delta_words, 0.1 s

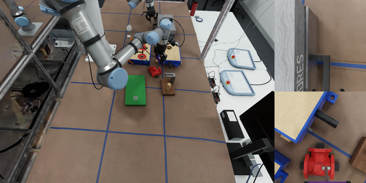R 184 817 893, -1 100 0, 47 1 -88, 65. L 181 870 1559, 24 97 -1, -97 24 4, 42. Camera 986, 1 82 58, 100 -1 0

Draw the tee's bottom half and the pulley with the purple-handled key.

R left 24 up 19 away 71 tipaway 1 ccw 17 close 41 L right 0 close 1
